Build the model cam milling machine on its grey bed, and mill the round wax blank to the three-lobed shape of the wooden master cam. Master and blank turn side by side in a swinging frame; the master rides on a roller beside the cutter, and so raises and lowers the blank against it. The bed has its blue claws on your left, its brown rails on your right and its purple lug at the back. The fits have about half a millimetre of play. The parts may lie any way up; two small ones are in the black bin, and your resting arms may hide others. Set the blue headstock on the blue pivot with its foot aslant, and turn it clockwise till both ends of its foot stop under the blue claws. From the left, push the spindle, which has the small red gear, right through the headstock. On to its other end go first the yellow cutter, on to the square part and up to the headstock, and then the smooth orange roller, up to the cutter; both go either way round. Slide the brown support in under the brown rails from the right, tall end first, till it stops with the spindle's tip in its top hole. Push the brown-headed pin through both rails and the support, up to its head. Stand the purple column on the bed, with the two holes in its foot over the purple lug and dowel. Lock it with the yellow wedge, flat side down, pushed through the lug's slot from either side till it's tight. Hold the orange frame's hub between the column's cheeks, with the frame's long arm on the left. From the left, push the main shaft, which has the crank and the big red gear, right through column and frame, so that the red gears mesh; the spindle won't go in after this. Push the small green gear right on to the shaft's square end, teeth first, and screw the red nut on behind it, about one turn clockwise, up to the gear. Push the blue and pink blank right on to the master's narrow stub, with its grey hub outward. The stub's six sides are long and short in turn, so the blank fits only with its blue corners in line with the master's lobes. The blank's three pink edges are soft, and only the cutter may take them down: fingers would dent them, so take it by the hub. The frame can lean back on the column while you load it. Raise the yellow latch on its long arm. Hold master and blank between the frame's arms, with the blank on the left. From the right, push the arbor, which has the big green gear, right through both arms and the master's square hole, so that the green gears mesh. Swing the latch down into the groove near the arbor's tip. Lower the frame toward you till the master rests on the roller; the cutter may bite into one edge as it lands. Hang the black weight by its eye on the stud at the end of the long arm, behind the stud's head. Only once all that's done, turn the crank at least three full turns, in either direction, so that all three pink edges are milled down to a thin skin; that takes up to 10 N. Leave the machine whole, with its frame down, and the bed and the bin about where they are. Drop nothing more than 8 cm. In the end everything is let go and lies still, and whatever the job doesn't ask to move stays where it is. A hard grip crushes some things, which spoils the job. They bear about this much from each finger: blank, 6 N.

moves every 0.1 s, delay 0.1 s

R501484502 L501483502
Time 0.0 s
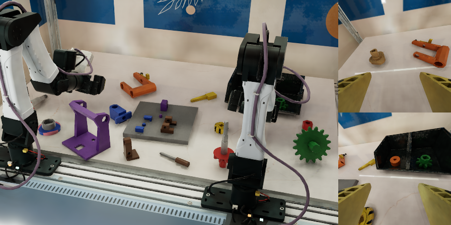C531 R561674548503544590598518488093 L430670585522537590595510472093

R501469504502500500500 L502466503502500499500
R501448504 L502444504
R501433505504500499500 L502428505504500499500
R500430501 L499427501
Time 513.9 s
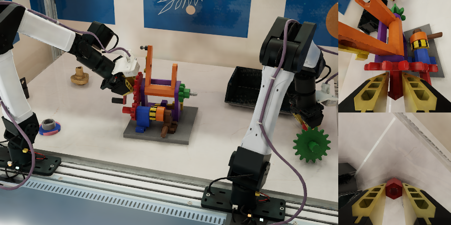C531 R606690538522597511543500410027 L472661549573566516484539410022

R501466501501500499490
R501470501
R500474500
R501474502
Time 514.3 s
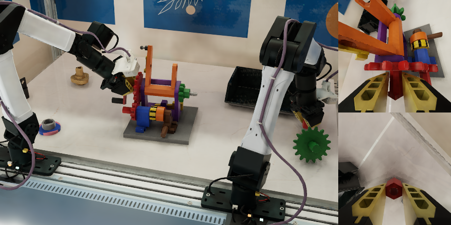C531 R606688537521597509543499410027 L472661549573566516484539410022

R502474503503500498490
R503473504503500498490
R503473504504500497490
R503476505504500497490
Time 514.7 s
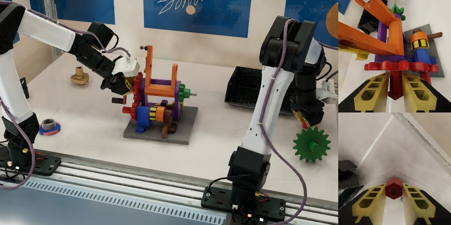C531 R605687537521597508543498410027 L472661549573566516484539410022

R501484503503500498490
R501494501
R499502499
R499504499
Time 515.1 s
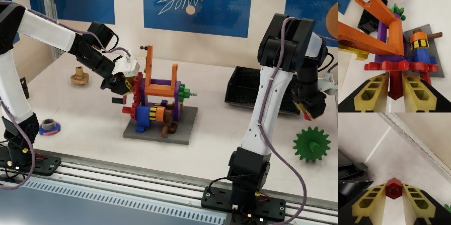C531 R606681538523596512543501410027 L472661549573566516484539410022

R500503500
R500503500
R500503500
R500503500
R500503500
R500503500
R500503500
R500503500
R500503500
R499503499
R499503499
R499503499
R499503499
R499503499
R499503499
R499503499
R499503499
R499503499
R499503499
R499503499
R499503499
R499503499
R499502499
R499502499
hold
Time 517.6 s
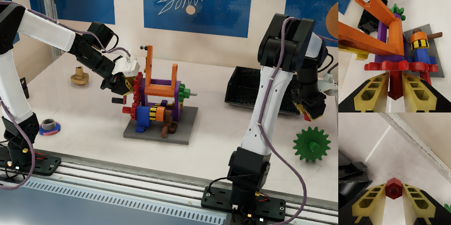C531 R606681538523597511543501410027 L472661549573566516484539410022

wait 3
R498483513508501499490
R495467526516502499490
R488457536522502501490
R484447544527502503490
R479436549531501504490
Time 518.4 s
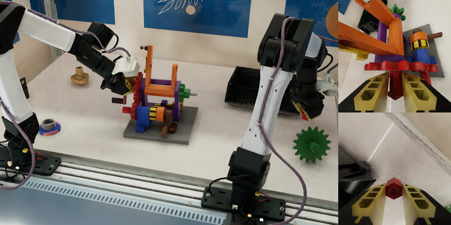C531 R603680542519597518541509409028 L472661549573566516484539410022

R486442541526501502490
R485439542527501503490
R482435543528500505490
R476428546531499507490
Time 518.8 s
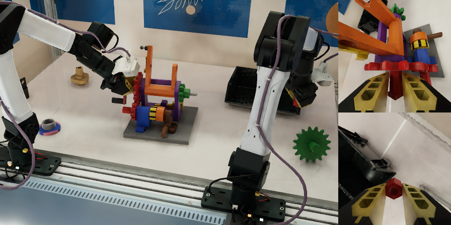C531 R598673549513594532539525411028 L472661549573566516484539410022

R482433539527499505490
R480428537528498506490
R477425536528497507490
R480434531524497505490
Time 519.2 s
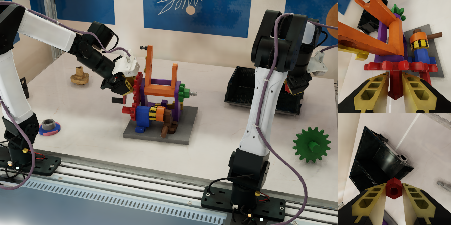C531 R592664556504589546535542416028 L472661549573566516484539410022

R475426531526496506490
R471420531528495508490
R477428526525496505490
R473421525527495506490
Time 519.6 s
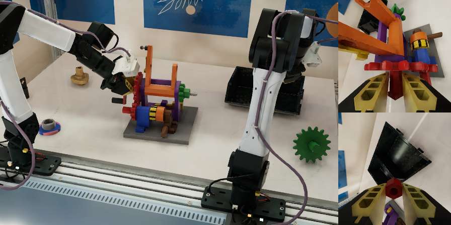C531 R584653563494580559531558425028 L472661549573566516484539410022

R480432520522496503490
R474424521525494506490
R480433518522495503490
R472425517524493506490
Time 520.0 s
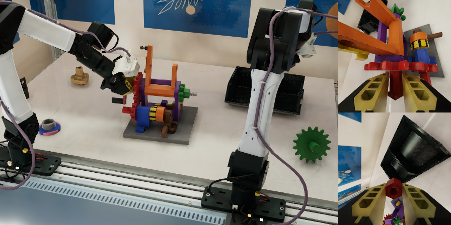C531 R580646566487574566528566431028 L472661549573566516484539410022

R478433514522494503490
R471424515525492506490
R478432512522494503490
R471443514522492507490
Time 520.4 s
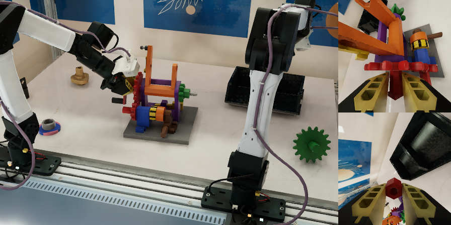C531 R574638568479567571525574438028 L472661549573566516484539410022

R466454515522490510490
R465472517522488511490
R467489518519487512490
R471495520519488511490
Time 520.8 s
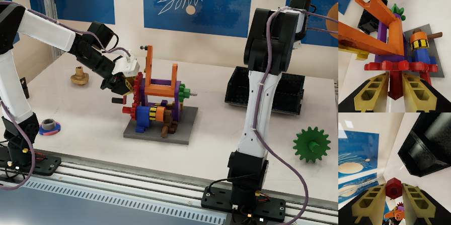C531 R566637571467557575519582446028 L472661549573566516484539410022

R469496519521487511490
R465504516522485511490
R471499513519487509490
R470494507520486508490
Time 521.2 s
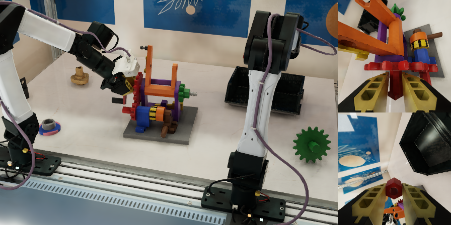C531 R558646573454545576512588455028 L472661549573566516484539410022

R468490503522485508490
R469490499520485507490
R467493494519484507490
R467493489519483507490
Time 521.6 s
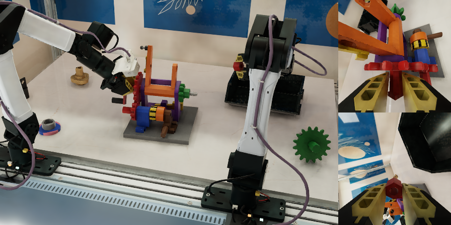C531 R550653571441532574507593465028 L472661549573566516484539410022

R467493485518484506490
R466494481517483506490
R466492477517483505490
R466493474517482505490
